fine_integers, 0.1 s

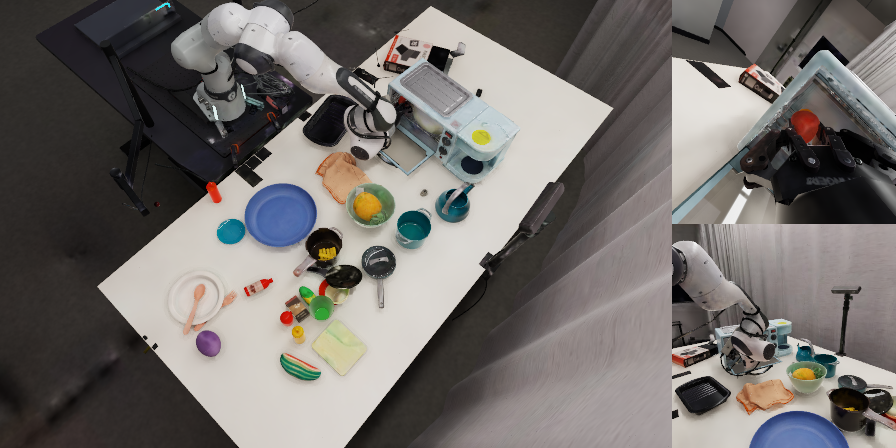R 558 418 121, -17 97 -16, 73 24 64, 39. Camera 1142 -617 1380, -30 34 -89, 74 67 0
55778,41782,12099,-6691,-18854,-14774,3861

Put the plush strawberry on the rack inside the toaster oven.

55642,41739,12196,-6655,-18938,-14795,5959
